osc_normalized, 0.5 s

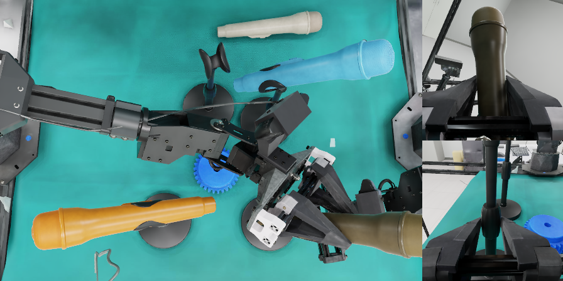R -171 -109 125, -15 99 -7, 99 15 0, 23. L -176 -159 330, -59 -78 21, -62 60 51, 33. Camera -161 5 798, 20 1 -98, 1 -100 -1

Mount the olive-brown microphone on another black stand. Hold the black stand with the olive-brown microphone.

[0.000, 0.000, 0.000, 0.000, 0.000, 0.000, 1.00, -0.011, 0.041, 0.001, -0.071, -0.039, -0.038, 1.00]
